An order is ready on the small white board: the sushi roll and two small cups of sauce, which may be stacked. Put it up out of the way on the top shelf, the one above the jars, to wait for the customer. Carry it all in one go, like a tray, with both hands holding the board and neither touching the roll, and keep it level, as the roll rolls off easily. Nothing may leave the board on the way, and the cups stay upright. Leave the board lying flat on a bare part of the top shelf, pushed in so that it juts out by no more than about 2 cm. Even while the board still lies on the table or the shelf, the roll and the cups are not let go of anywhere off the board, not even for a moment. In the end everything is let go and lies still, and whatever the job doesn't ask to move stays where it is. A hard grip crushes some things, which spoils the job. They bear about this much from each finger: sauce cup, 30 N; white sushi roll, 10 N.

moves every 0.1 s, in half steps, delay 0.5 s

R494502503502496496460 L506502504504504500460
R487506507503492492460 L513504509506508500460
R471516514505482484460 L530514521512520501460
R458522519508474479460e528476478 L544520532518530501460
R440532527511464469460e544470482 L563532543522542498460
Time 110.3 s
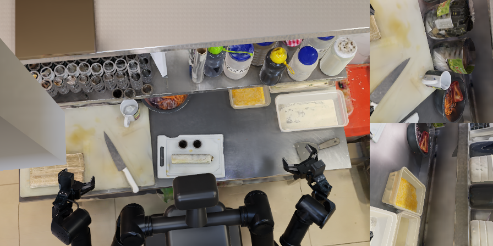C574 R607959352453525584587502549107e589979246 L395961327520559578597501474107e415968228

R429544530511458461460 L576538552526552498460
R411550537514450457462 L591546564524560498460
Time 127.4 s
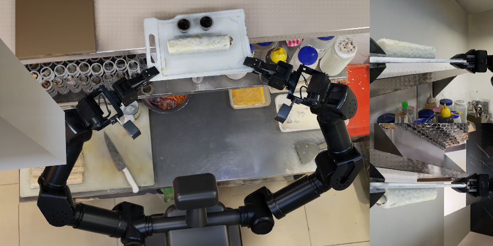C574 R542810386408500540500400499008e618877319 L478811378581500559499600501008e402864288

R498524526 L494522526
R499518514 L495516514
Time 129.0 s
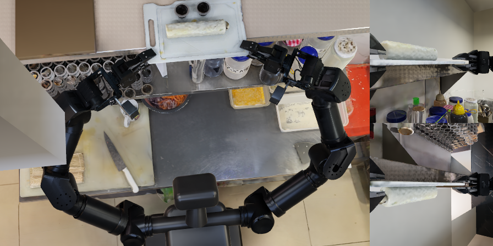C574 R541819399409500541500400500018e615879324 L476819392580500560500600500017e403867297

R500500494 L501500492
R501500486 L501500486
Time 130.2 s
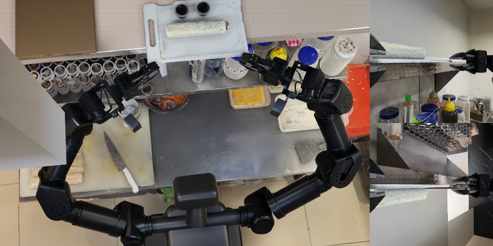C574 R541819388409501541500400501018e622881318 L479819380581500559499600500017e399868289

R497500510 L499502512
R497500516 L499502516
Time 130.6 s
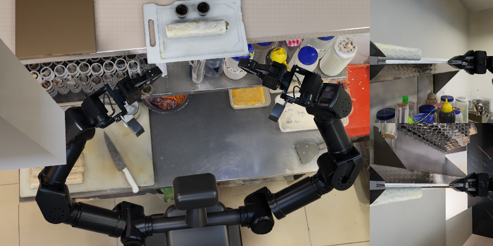C574 R540819386409500540500400500000e622881317 L480819379581500559500600501000e399868288

R497502534 L495502532
R497504538 L495504538
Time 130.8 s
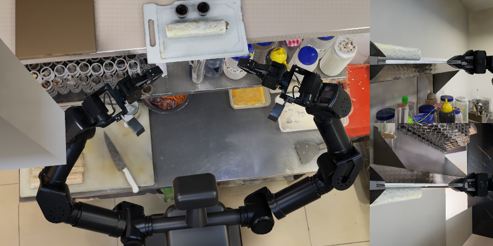C574 R539819386408500540500400500000e622881317 L481819379581500559500600501000e399867289

R497504540 L495504540
R497504540 L493504538
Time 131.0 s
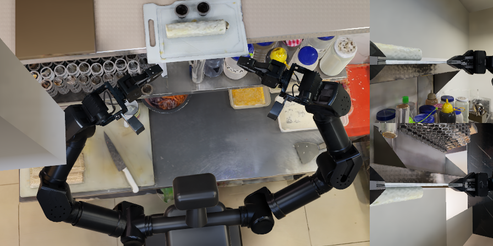C574 R539819388408500540500400500000e621880318 L481819381581500559500600501000e400867290

R497504534 L493504532
R498504528 L496504528
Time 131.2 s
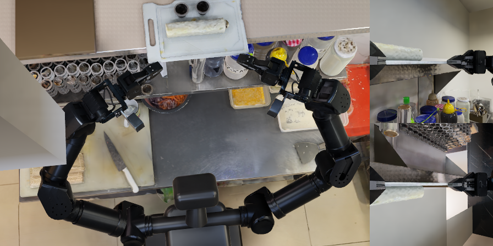C574 R539818391408500540501400500000e620880320 L480818384581500559500600501000e401867292

R498504520 L496504520
R499504516 L497504514
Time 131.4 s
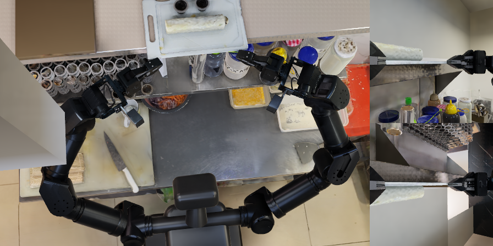C574 R538818394408499540501400500000e618879322 L480818387581500559500600501000e402867294

R502504500 L498504498
R505504486 L499504486
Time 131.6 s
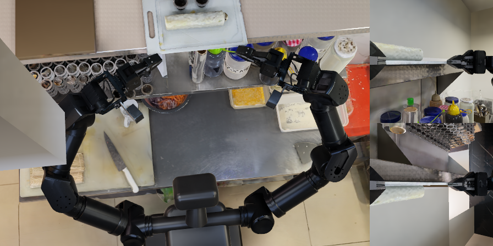C574 R538819397408499540501400500000e616878323 L479818390581500559500600501000e404866296

R513500459502500500527 L495502459500498500527
R521496440502500500527 L491498439500498500527
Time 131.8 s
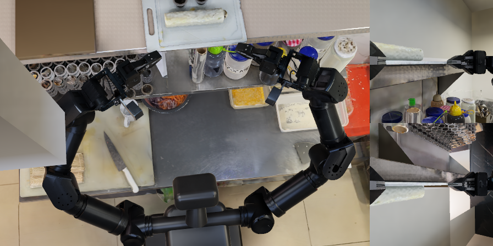C574 R538819399408499540501400500000e614878324 L479818392581500559500600501000e404866298

R525496438502500500520 L489496435500500500521
R525496446502500500505 L487498443500500500506e469520467
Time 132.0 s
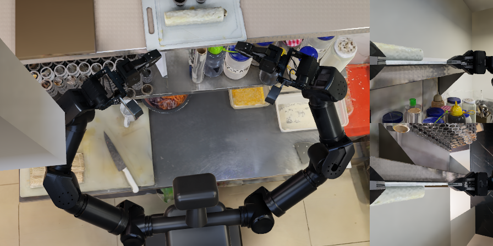C574 R538819399408500540500400501000e615878324 L479819392581500559500600500000e404866298

R519496463 L487500463e476518480
R514496475 L492496473
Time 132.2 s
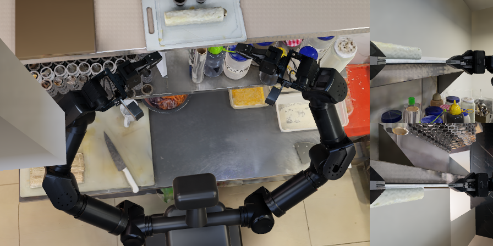C574 R538820396408500540500400501006e617879322 L479819389581500559500600500005e402867295

R507498489 L495500488
R504498494 L497498494
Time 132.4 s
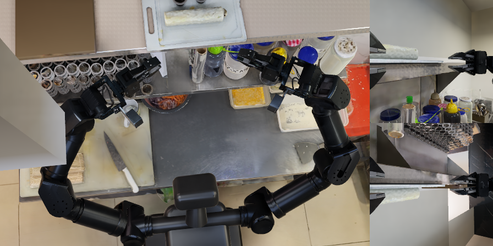C574 R541819390408500540500400501026e621880319 L479819382581500559500600500025e399868291

hold
hold
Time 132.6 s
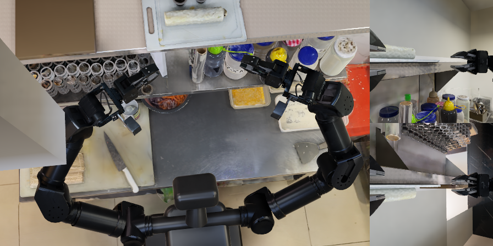C574 R543819386408500540500400500026e623881316 L477819378581500559500600500026e397869288

hold
hold
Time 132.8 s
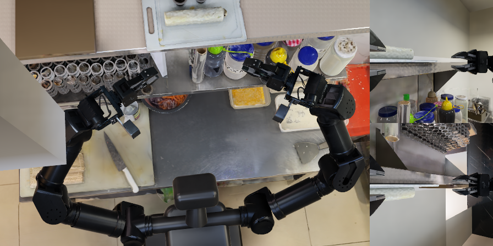C574 R543819385408500540500400500026e624882316 L477819377581500559500600500026e396870288

hold
hold
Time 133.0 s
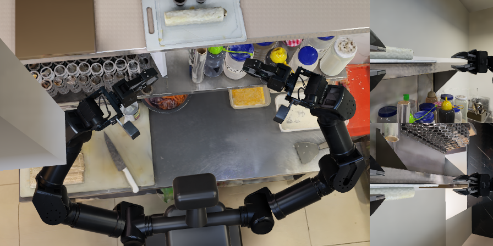C574 R543819384408500540500400500026e624882315 L477819377581500559500600500026e396870287

hold
hold
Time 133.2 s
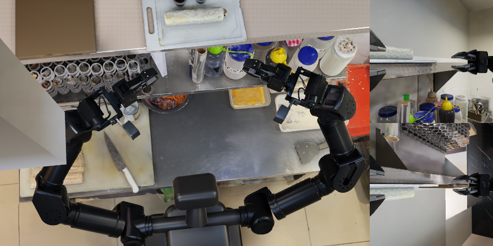C574 R543819384408500540500400500026e624882315 L477819376581500559500600500026e396870287

hold
hold
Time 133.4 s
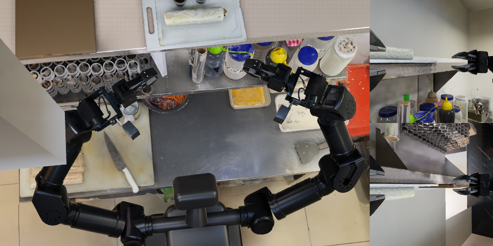C574 R543819384408500540500400500026e624882315 L477819376581500559500600500026e396870287

hold
hold
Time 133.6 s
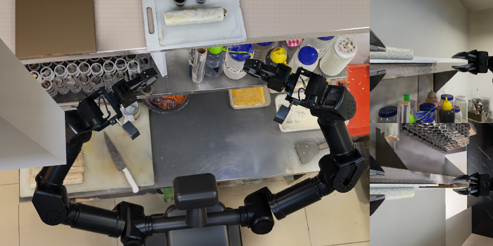C574 R543819384408500540500400500026e624882315 L477819376581500559500600500026e396870287

hold
hold
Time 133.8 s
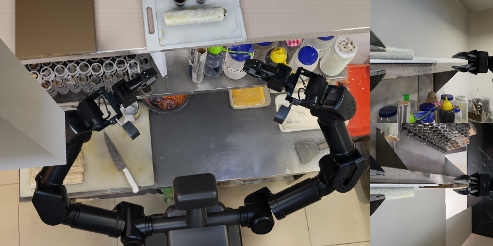C574 R543819384408500540500400500026e624882315 L477819376581500559500600500026e396870287

hold
hold
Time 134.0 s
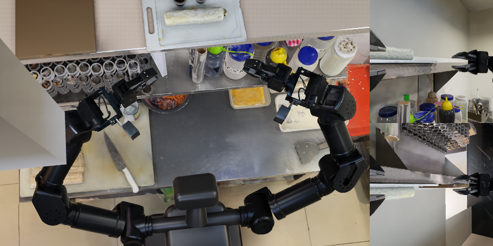C574 R543819384408500540500400500026e624882315 L477819376581500559500600500026e396870287

done
